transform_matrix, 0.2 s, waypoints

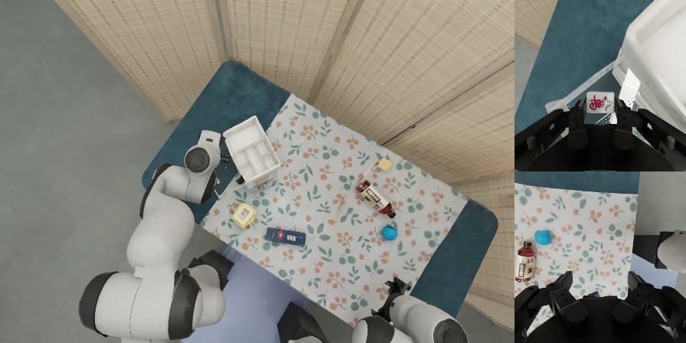R 332 -249 316, 0 -2 -100, -100 -2 0, 85. L 449 472 152, 23 15 -96, 36 -93 -6, 41. Camera 316 193 1241, 15 9 -98, 54 -84 0
right matrix: 0.022 -1.000 0.003 0.332 -0.999 -0.022 -0.024 -0.249 0.024 -0.002 -1.000 0.316; gripper: 0.085
left matrix: 0.905 0.360 0.228 0.449 0.331 -0.931 0.154 0.472 0.267 -0.064 -0.961 0.152; gripper: 0.041

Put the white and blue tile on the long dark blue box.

left matrix: 0.905 0.360 0.228 0.445 0.331 -0.931 0.154 0.470 0.267 -0.064 -0.961 0.162; gripper: 0.025
